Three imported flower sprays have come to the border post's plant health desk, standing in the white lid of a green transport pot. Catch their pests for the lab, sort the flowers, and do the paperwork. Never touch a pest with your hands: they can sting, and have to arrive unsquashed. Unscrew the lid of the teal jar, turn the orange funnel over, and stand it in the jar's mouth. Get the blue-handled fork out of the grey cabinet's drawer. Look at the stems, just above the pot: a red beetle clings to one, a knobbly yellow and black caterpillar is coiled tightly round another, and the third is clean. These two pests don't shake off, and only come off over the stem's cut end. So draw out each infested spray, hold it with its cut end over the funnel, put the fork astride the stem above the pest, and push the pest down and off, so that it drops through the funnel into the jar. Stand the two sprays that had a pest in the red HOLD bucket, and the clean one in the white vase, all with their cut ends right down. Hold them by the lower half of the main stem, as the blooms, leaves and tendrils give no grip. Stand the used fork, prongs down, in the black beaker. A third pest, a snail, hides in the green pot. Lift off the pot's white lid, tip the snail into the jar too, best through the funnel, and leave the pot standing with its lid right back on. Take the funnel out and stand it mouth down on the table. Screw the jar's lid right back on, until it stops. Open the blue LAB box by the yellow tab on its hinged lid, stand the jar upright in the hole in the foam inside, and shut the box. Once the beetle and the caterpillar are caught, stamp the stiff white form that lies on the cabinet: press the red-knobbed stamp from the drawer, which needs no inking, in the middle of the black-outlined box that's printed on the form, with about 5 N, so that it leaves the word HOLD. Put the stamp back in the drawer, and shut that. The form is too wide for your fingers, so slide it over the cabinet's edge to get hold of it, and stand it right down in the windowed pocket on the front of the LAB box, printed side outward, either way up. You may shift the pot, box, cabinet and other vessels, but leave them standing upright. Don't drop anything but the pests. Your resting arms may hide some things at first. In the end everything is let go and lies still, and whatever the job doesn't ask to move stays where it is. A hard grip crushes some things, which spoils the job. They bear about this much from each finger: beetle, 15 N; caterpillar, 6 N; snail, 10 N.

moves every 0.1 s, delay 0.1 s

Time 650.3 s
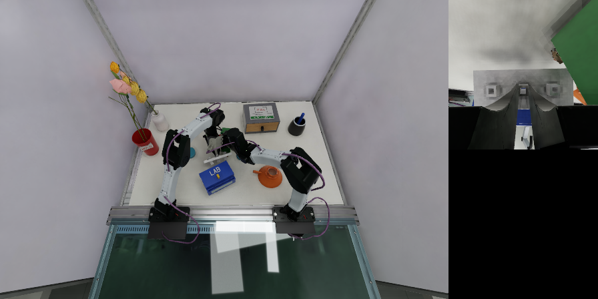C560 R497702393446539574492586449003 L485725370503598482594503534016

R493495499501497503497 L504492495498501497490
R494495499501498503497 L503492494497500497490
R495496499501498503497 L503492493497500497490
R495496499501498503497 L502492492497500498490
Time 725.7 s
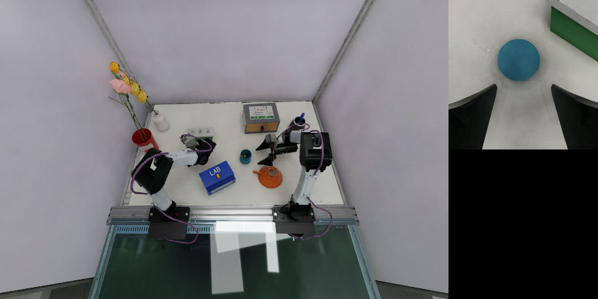C560 R541725367403522496502492400085 L450732374451562561578500562086

L481502494500495510500
L489500497501497507500
L498498501502498504500
L497498501502498504500
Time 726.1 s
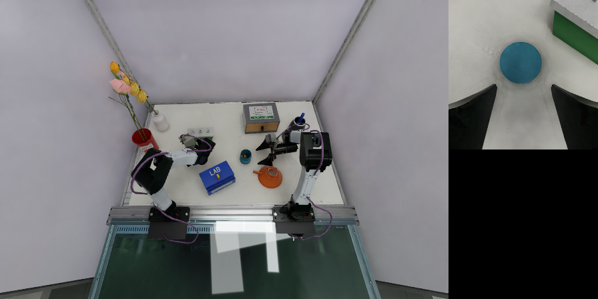C560 R541725367403522496502492400085 L449732375451562561577499563086

L495498500501497505500
L494499500501497505500
L493499499501497505500
L492499499500497506500
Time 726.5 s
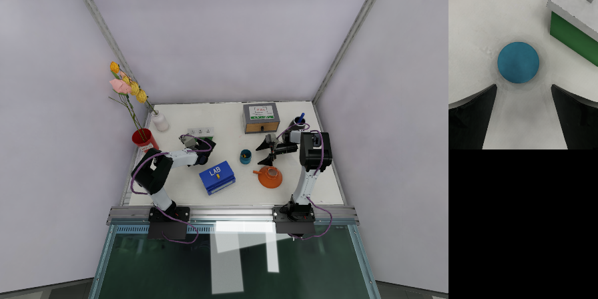C560 R541725367403522496502492400085 L450732375451561562578497563086

L492499499500497506500
L492499499500497506500
L492499499500497506500
L492499499500497506500
L492499499500497506500
L492498498500498505500
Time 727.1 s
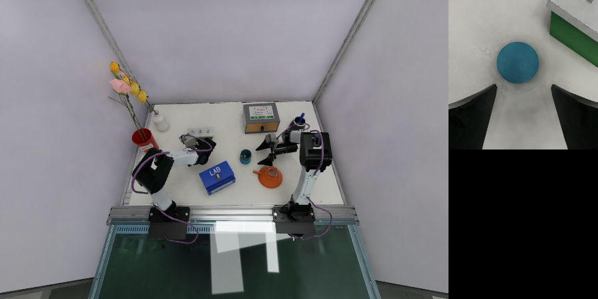C560 R541725367403522496502492400085 L450732375450561562577498564086

L493498498500499504500
L495498498500499503500
L495498499
L495498498
L495498499
L495498499
L495498499
L495498499
L495498499
L496498499
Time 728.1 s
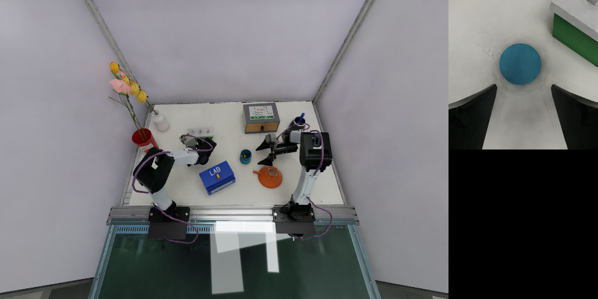C560 R541725367403522496502492400085 L449732375448560561576500564086

L497499499
L498499499
hold
hold
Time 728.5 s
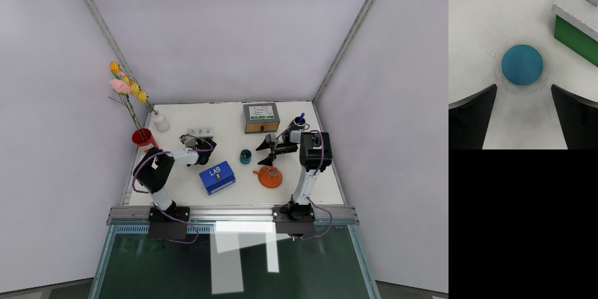C560 R541725367403522496502492400085 L449732375447559561576501565086

R492501499500500502500 L489507499498499501500
R483503497501500505500 L478515499496499502500
R479505499502500506500 L476520504496499502500
R475504504505500508500 L476524507496500502500
R476507509508499506500 L484524509497501500500
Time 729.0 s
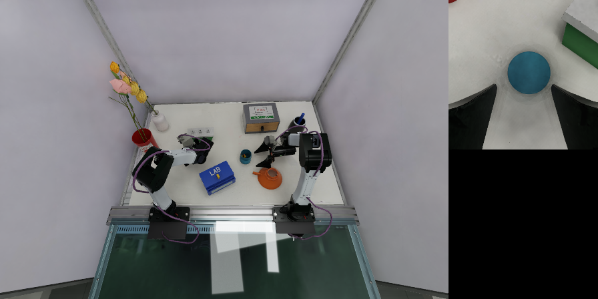C560 R537726364402519496502487401085 L444733376445559559574503567086

R477510510509499506500 L490522509497503499500
R479516510508499504500 L495517505498503498500
R479518510506500504500 L500513502498504497500
R481514516506502503500 L501513497496504498500
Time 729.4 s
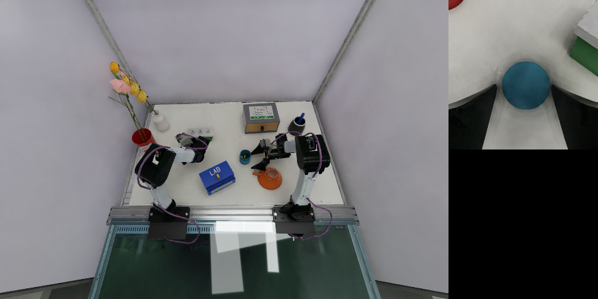C560 R531731363401515496503489401086 L440736380443557559574504568086

R481513518506503502500 L501512495496503498500
R481511519507503502500 L501513494496503498470
R480509519507504503500 L501513494496502497470
R485507516506504502500 L506510500498503497478
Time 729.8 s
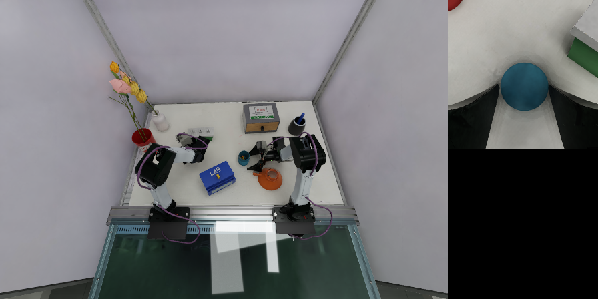C560 R526734364401512497502492400086 L440736381443557560574504567073

R491505513504504501500 L512507506500504496490
R495504510501504499466 L512507506500504496490
R497505508500504499466 L511507504500503496490
R498505506501503499475 L509506503499503496490
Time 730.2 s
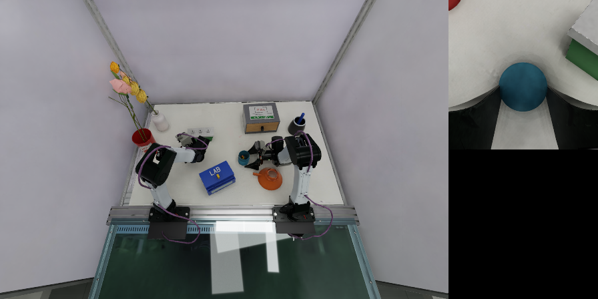C560 R524735367400509498501495400070 L440736381443556560574503567067

R498505505501502499490 L508506502499503496490
R498505505501502499489 L508506502499503496490
R498505505501502499489 L508506502499503496490
R498505505 L508506502499503496490
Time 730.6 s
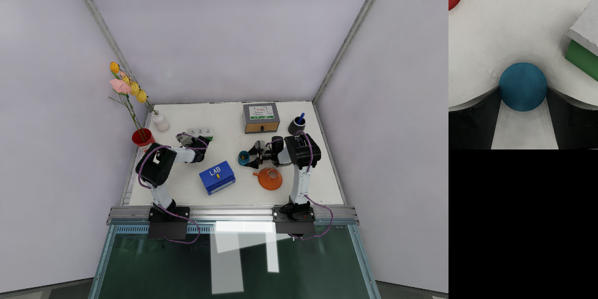C560 R524735367400509499501495400063 L440736382444556560574502567067

R498505505 L508506502499503496490
R498503507503501500490 L503493498497502497490
R499500509505500500490 L497480494495501498490
R499500508504500500490 L492470489494504500490
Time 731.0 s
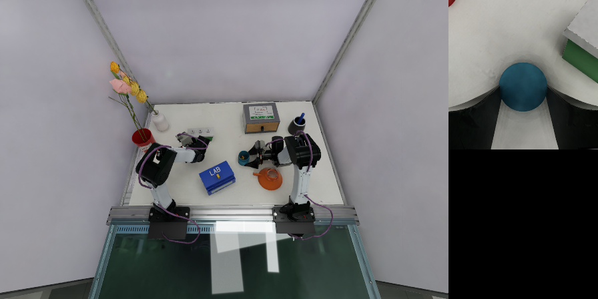C560 R524735367400509499500495400063 L441737382445557561575501566067

R499500508504500500490 L488462484495508501490
R489497513504499500490 L512459491502518501490
R479494519505498499490 L537465495507527501490
R470493522505497499490 L560475495508537503490
